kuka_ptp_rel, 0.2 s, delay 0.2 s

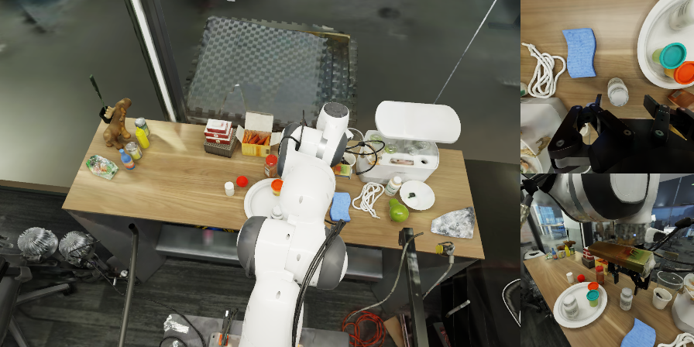R joints -4 36 -7 -87 4 123 -12, 698 -120 108, 0 -1 -100, 1 100 -1, 74. Camera 5 -3 1198, 52 7 -85, 14 -99 0

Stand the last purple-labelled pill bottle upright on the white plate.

PTP_REL {A1 0.04, A2 0.04, A3 -0.09, A4 0.06, A5 0.06, A6 -0.05, A7 -0.06}
GRIP(74.4)
